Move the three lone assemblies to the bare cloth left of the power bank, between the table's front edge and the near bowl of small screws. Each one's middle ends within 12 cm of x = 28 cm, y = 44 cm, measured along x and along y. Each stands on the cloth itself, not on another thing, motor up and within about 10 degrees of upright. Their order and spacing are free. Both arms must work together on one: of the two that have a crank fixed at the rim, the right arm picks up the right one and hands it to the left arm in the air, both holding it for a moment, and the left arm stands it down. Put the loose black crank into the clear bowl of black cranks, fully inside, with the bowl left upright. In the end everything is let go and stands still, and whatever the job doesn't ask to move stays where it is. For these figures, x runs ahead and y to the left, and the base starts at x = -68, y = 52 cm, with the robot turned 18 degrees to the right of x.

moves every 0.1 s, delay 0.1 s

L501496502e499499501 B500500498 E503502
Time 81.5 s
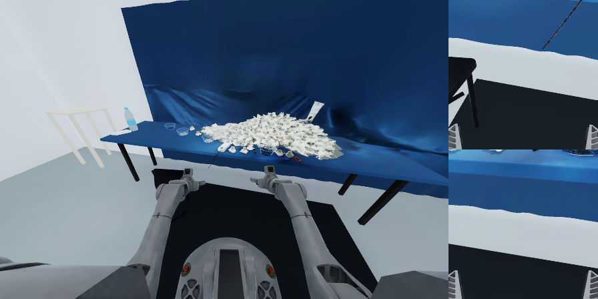C530 R565657417500560580600500501119e554601265 L451659409503563578600497498119e440601264 E500530

L506487508502502500500e495498504
L513473516505504499500e489496509
L518460522507505498500e483493513
L523449526508507499500e478490518
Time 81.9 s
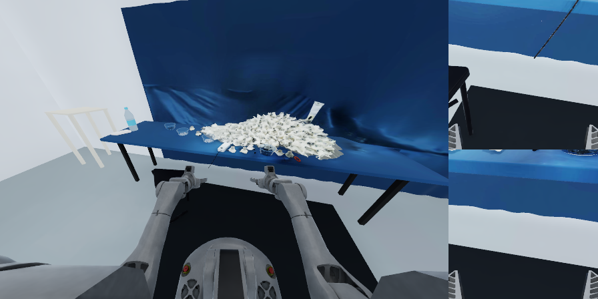C530 R565657417500560580600500501119e554601265 L455653413507560579600496494119e437600266 E500530

L528442525508509499500e474486521
L533440520508511499500e471483523
L537441514507512500500e469479523
L540446506506513501500e467476524
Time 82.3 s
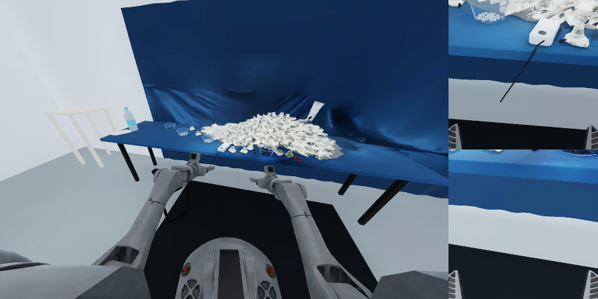C530 R565657417500560580600500501119e554601265 L468634420518552583598494482119e429596273 E500530

L540452497504514502500e466472523
L537461488502514503500e467469521
L533470481501514504500e468467519
L528480474499514505500e469466516
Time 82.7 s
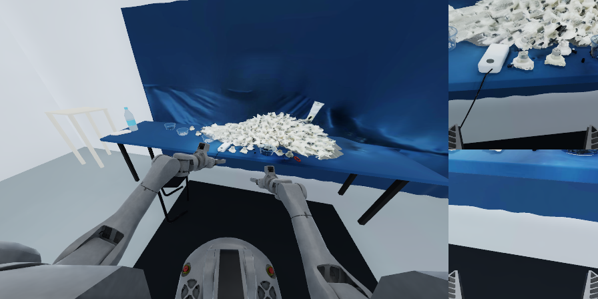C530 R564657417500560580600500501119e554601265 L489615417537549579591496460119e415584282 E500530

L521490469497512506500e471465514
L513497467495511506500e474466511
L506503466494509506500e477467508
L501506467494507506500e480470505
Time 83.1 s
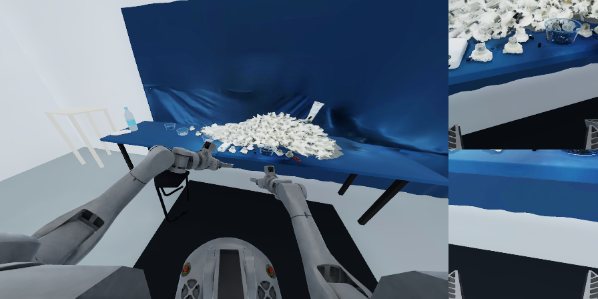C530 R564657417500560580600500501119e554601265 L498613405547555569584498445119e405572287 E500530

L498508469494506506500e483474503
L495507475495505505500e487478502
L494505482497503504500e490484500
L495503489498502502500e494490499
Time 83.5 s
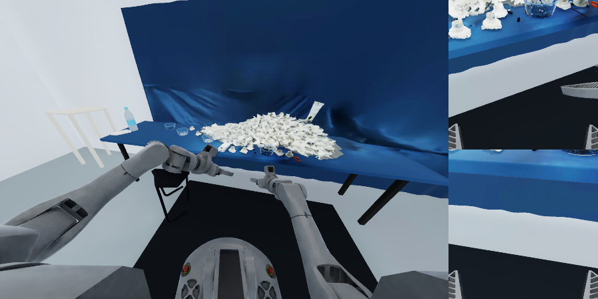C530 R564657417500560580600500501119e554601265 L499616391549564559578498438119e398562289 E500530

L498501495e497496500
hold
hold
hold
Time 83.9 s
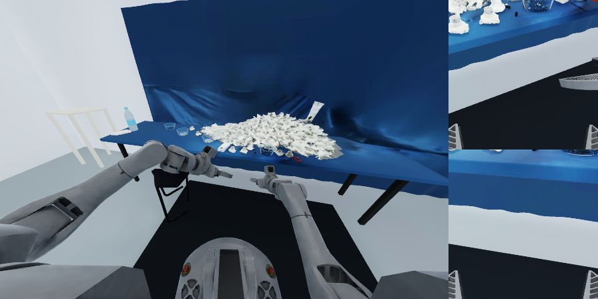C530 R564657417500560580600500501119e554601265 L498617389549566558577498437119e397560288 E500530

hold
R499497502e501500501
R497488507502498500500e506500503
R492476513504496500500e512500505
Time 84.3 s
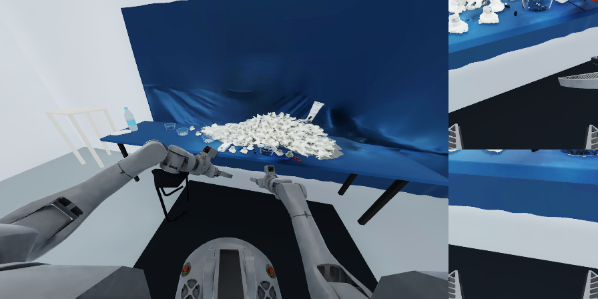C530 R565657417500560580600499501119e554601265 L498617389549566557577498437119e397560288 E500530

R488465519506495500500e518500508
R486455522508494500500e523499512
R484448523508492499500e529497514
R480444521508491499500e534495517
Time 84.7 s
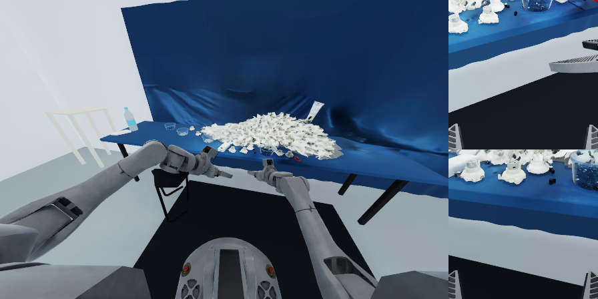C530 R558642424492553584600500509119e562600268 L498617389549566557577498437119e397560288 E500530

R477442517508489498500e538492518
R475445511507488497500e541489518
R475450504506488497500e543486518
R476456497504488496500e546482518
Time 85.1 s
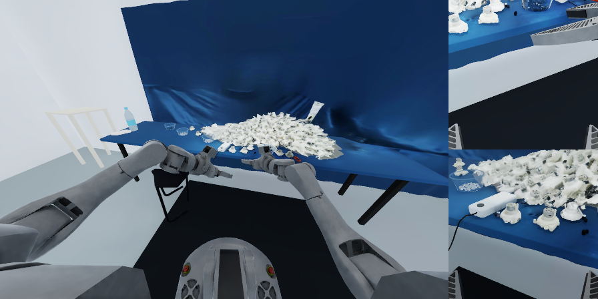C530 R547623430480546587597499523119e574598274 L498617389549566557577498437119e397560288 E500530

R479465491502488496500e547478517
R484474485500489495500e547474515
R490483479498490494500e546471512
R496490474496491494500e544468510
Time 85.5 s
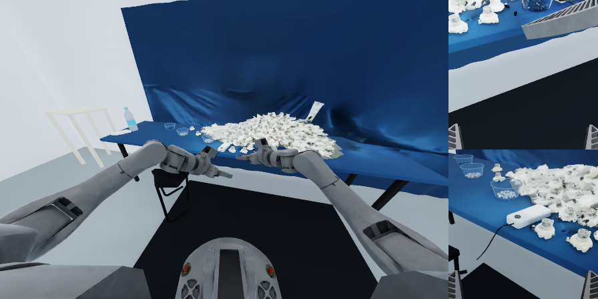C530 R534610424465546581591495542119e595589280 L498617389549566557577498437119e397560288 E500530

R503497471494493494500e542466507
R510503470493494493500e539465504
R517507470492496493500e535466501
R521509469491498494500e532467497
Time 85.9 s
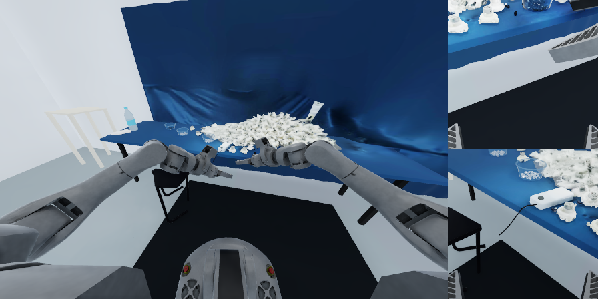C530 R533611410460557572585494552119e611576282 L498617389549566557577498437119e397560288 E500530

R523510469491499495500e528469495
R524509472492500495500e524472493
R522509475493500496500e520475493
R519507479494501497500e515480493
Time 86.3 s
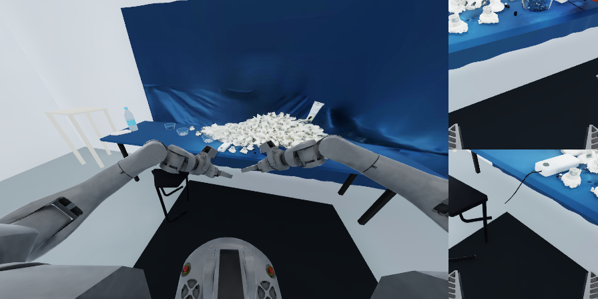C530 R540616397462568563584496554119e621565280 L498617389549566557577498437119e397560288 E500530

R514504484496501498500e510485495
R509502491498501498500e506491497
R504501496e502496499
hold
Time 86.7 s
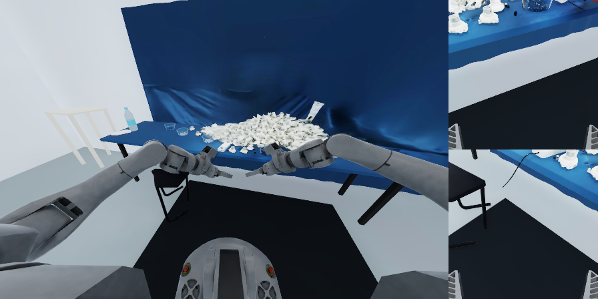C530 R545618392465572560585497553119e625560278 L498617389549566557577498437119e397560288 E500530

R499501498
R499501498
R499501498
hold
B505500499
B510500497
B515501496
B519501495
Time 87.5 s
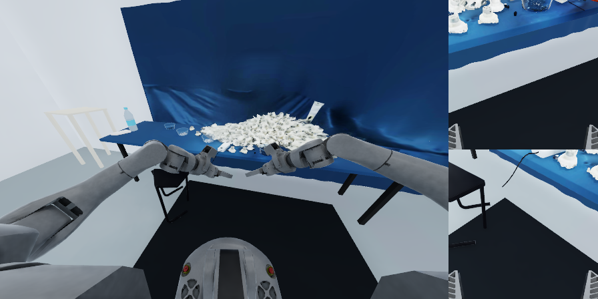C530 R545618392465572560585497553119e625559278 L498617389549566557577498436119e397560289 E500530

B521501495
B522501494
B522501494
B522502494
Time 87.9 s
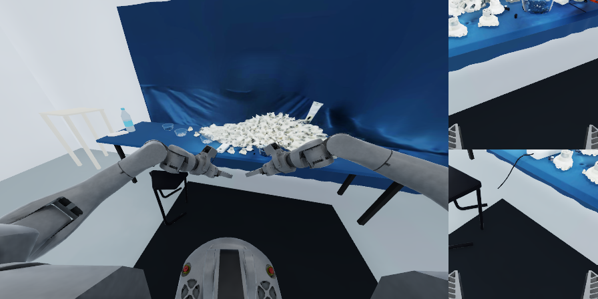C530 R548618395466572560585497553119e627560281 L501617393549566557577498436119e399560293 E500530

B522502494
B522502495
B522502495
B522502495
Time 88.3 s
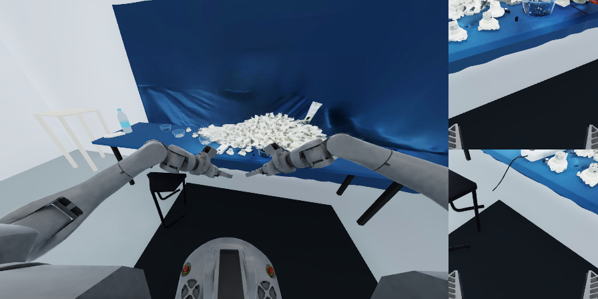C532 R545623391465572559584497554119e626564278 L498622388548566558578498437119e398565286 E500530

B522502494
B522503494
B522503495
B522503495
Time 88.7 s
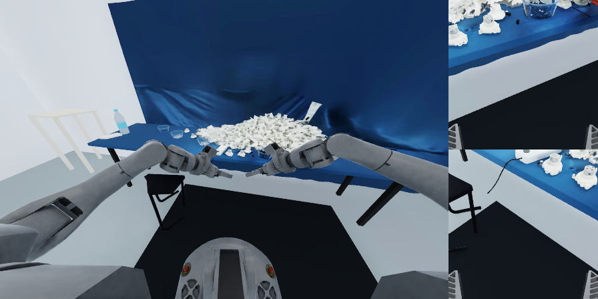C531 R542621390466572560585497552119e621562276 L496620388549566557576498436119e393563289 E500530

B522503495
B522503494
B522503494
B522503494
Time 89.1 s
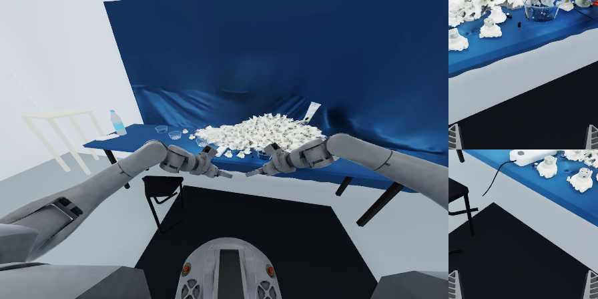C530 R538619392465572560585497553119e618560278 L491617389549566557577498436119e390560289 E500530

B523503494
B523503495
B523503495
B522503495
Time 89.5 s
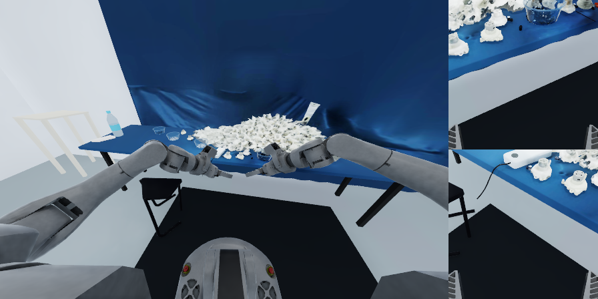C530 R547620391465572560585497553119e627561277 L500618388549566557577498436119e399561288 E500530

B522503495
B522503494
B522503494
B522503494
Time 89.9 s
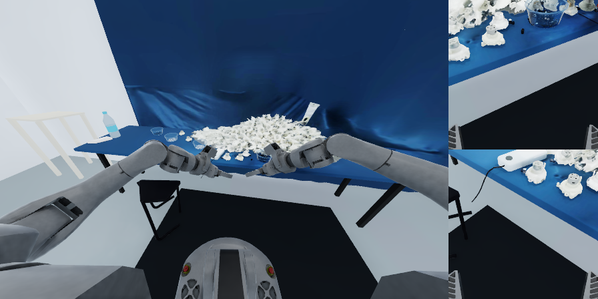C531 R547615392466572560585497552119e625556278 L500614390549566557576498435119e397557291 E500530

B522503495
B522503495
B522503495
B522503494
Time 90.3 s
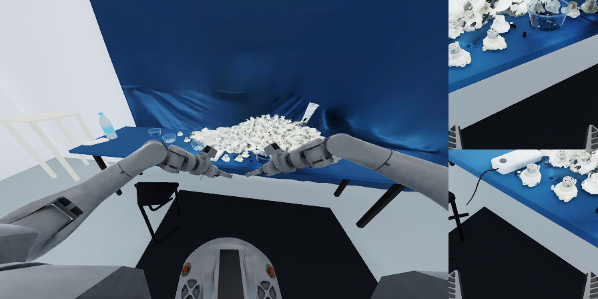C531 R547620393467572561586497551119e625562278 L501619391550566556576498435119e397562293 E500530

B522503494
B522502494
B522502495
B522502495
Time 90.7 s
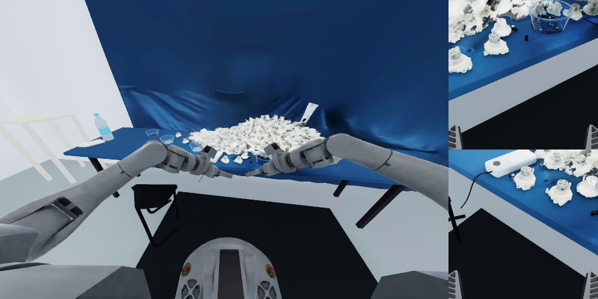C530 R544619391466572560585497553119e623561277 L498618389549566557577498436119e395561289 E500530

B522502494
B522502494
B522502494
B522501495
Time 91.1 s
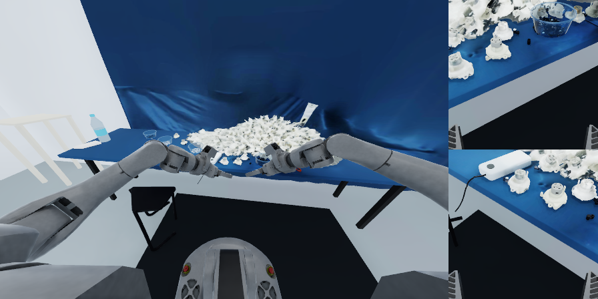C530 R543620390466572560585497552119e622561276 L496618388549566557577498436119e393561289 E500530

B522501495
B522501495
B522501494
B523501494
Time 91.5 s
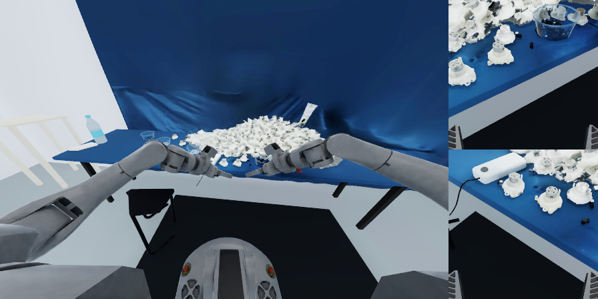C531 R542619388466572560585497552119e620560274 L495617386549566557576498436119e392560287 E500530

B523500494
B523500495
B523500495
B522500495
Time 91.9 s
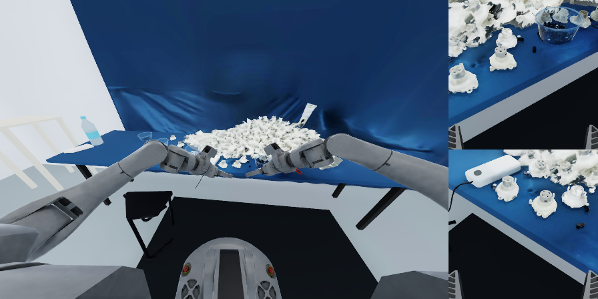C530 R544618388466572560585497552119e622559273 L498616386550566557576498435119e394559288 E500530

B522499494
B522499494
B522499494
B523499494
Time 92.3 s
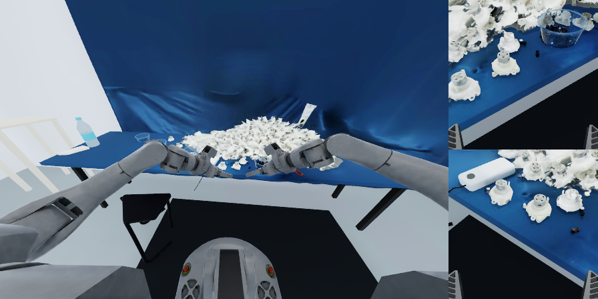C530 R544618393466572560585497553119e624559279 L497617390549566557577498436119e395560290 E500530

B523499495
B523499495
B523499495
B522499495
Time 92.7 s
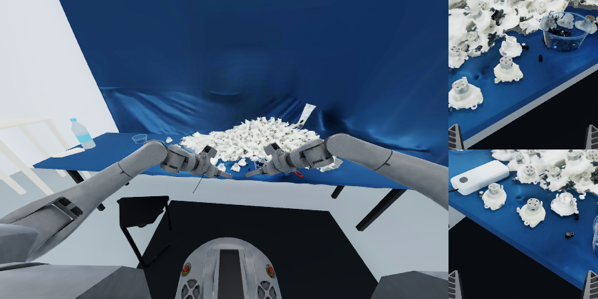C530 R548615390466572560585497553119e627557276 L501614387549566557577498436119e399557288 E500530

B522499494
B522499494
B522499494
B523499494
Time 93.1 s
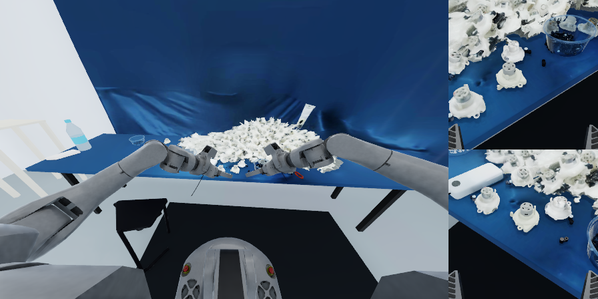C530 R544617394465572560585497553119e624559280 L497616391549566557577498437119e396559290 E500530

B523499495
B523499495
B523499495
B523499495
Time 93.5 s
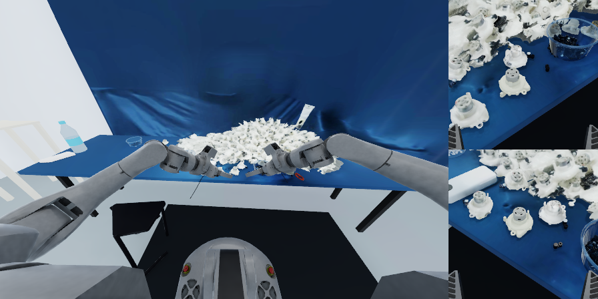C531 R544621388466572560585497552119e623562274 L498620386549566557577498436119e395563287 E500530

B522499494
B522499494
B522499494
B522499494
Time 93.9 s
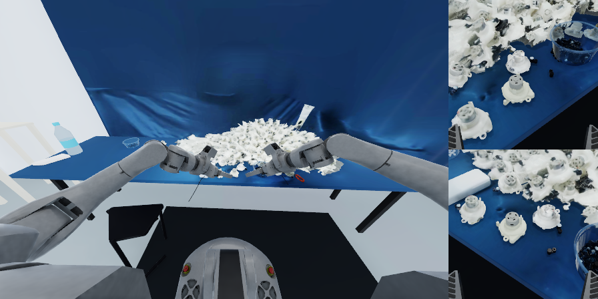C530 R543620392466572560585497553119e622561278 L496618390549566557577498436119e394561290 E500530

B523499495
B523499495
B523499495
B523499494
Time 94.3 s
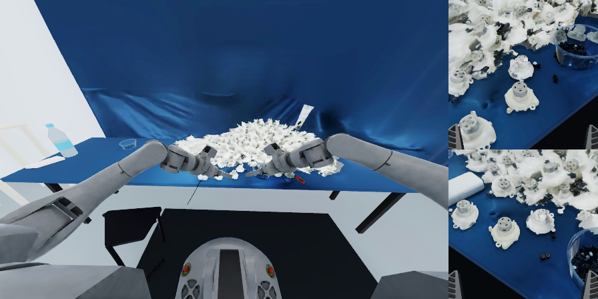C530 R544619392466572560585497552119e623560277 L498617390549566557576498436119e395560291 E500530

B523499494
B523499494
B523499495
B518499496
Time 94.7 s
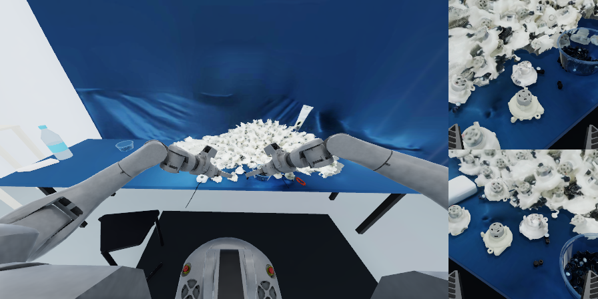C531 R542620388466572560585497553119e622561274 L496619385549566557577498436119e393561286 E500530

B512499498
B508499499
hold
hold
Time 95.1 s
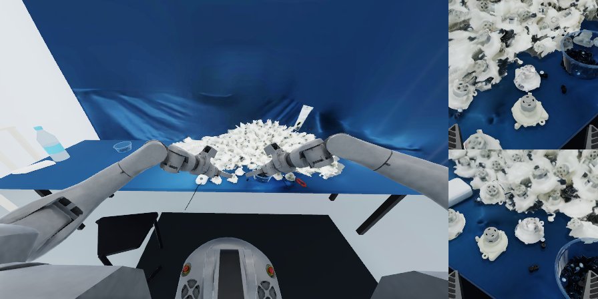C531 R544621391466572560586497552119e622562276 L497619389550566556576498435119e394562290 E500530

hold
hold
hold
R499506505502503501480 L505505506500500500480
R497512509504507502480 L510511511500500500480
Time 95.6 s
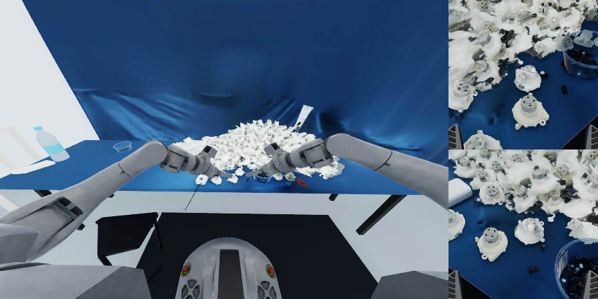C531 R544621391466572560586497552119e622562276 L497619389550566556576498435119e394562290 E500530

R495517509504509502472 L513513514501500500472
R493517509504509502482 L514511515501501500482
R493516510505509503471 L514511515500501500471e512500514
R493517509505509503481 L513510517501500500481
